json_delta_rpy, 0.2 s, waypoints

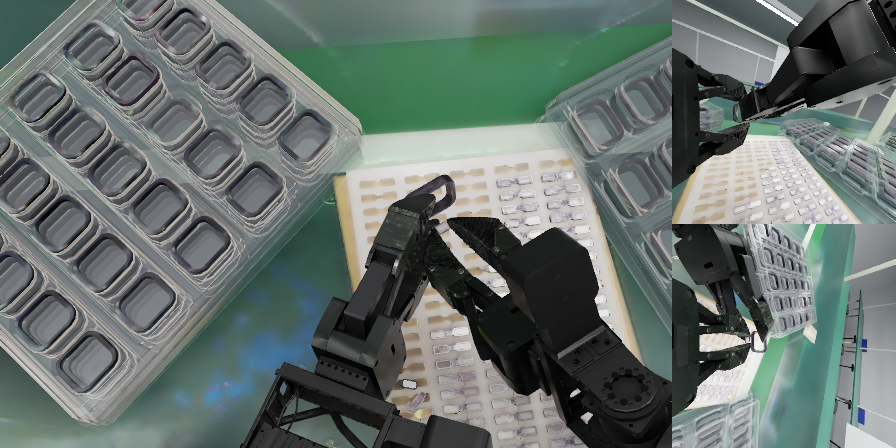R 344 -104 121, 70 35 -62, 47 -88 3, 13. L 368 -87 114, 86 -47 -21, -32 -17 -93, 39. Camera 164 3 863, 25 -1 -97, -5 -100 0

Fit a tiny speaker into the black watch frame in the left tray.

{"right": {"position": {"x": 3.1, "y": -0.3, "z": -1.0}, "rotation": {"roll": 0.1, "pitch": -0.1, "yaw": 0.1}, "grip": 0.11}, "left": {"position": {"x": -0.8, "y": -2.9, "z": -0.2}, "rotation": {"roll": 0.2, "pitch": -0.2, "yaw": -0.1}, "grip": 0.00}}
